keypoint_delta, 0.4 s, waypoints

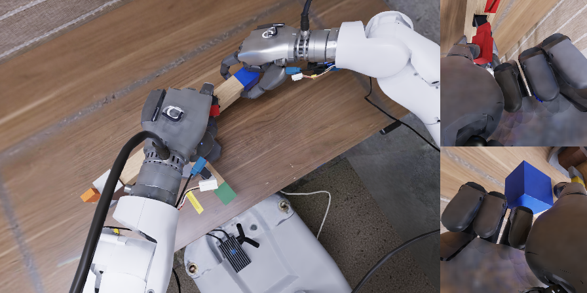R 38 578 260, -41 86 -32, 63 1 -78, 34, tips -24 -142 236, -20 -182 236, -4 -138 138, 19 -142 130, 32 -145 124. L -19 475 166, 13 93 34, -18 -31 93, 16, tips -45 154 226, -44 176 227, -18 138 131, 4 142 127, 22 144 123. Camera 768, 0 98 21, 100 0 0

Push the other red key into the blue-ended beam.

R501501501520499472477499525t500500500i500500500 L441504523553495480559477512i500500500l500500500
